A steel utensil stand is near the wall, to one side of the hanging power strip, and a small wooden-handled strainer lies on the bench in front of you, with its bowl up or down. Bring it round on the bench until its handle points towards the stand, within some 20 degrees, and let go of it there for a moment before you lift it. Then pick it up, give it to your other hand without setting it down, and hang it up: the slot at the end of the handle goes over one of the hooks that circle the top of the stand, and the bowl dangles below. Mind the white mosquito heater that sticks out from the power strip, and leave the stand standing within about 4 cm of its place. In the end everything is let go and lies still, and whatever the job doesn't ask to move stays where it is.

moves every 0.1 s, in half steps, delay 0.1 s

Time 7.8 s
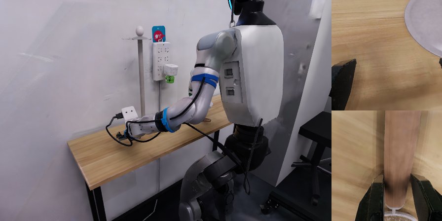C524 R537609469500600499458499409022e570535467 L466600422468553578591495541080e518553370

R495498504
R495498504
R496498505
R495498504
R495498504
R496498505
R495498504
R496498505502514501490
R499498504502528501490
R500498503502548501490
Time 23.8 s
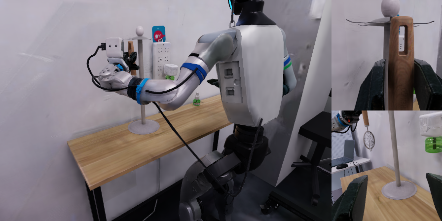C524 R553560463403481482479512597055e619552431 L473523430528466590595499470022e503541369

R503504502 L491494496
L492494494
L492494494
L492494494
L492494494
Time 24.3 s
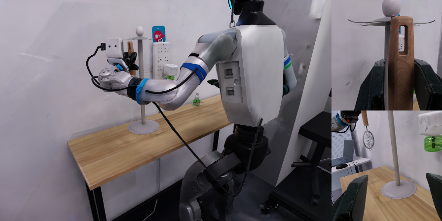C524 R554560463403482482480513597055e619552432 L473523430527466590596499471022e503541369

L492494494
L494494495
L497496498
hold
hold
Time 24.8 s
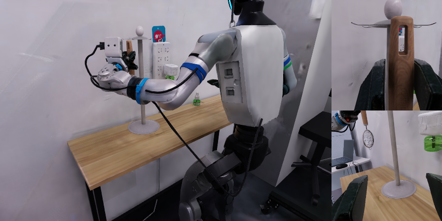C524 R554560463403482482480513597055e619552432 L472522429526466590596500472022e503541369

hold
L499494504500504500490
L500490510498506499490
L502484518498510499490
L505484524500514497490
L507486525500512497490
L505492524498508496490
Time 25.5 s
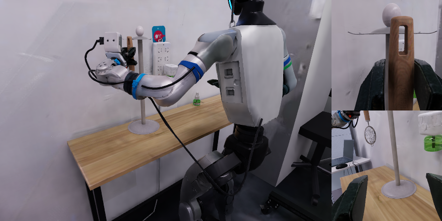C524 R554560463403482482480513597055e619552432 L472518432532466589594501467022e500539371

L506498522
L506498522
L506500522
L508502523
L508504523
